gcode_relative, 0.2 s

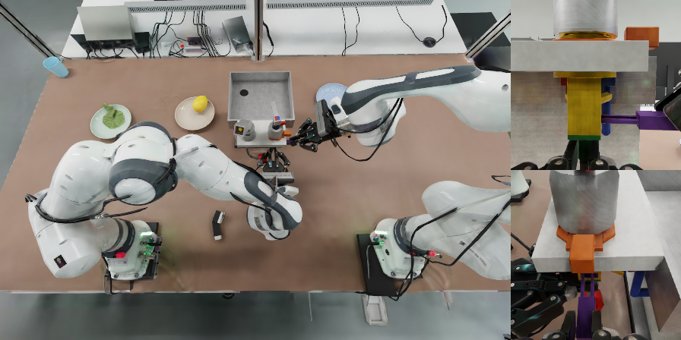R 336 -123 207, 0 76 -65, 100 2 2, 15. L 333 -46 167, 100 2 6, 2 -100 0, 10. Camera -54 20 937, 35 1 -94, -1 -100 -1

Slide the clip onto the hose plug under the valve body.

T1 G91 G1 X0.0 Y3.7 Z-0.4 A0.0 B0.0 C0.0 S0.0
T2 G91 G1 X-0.5 Y0.6 Z0.0 A0.0 B0.0 C0.0 S0.0
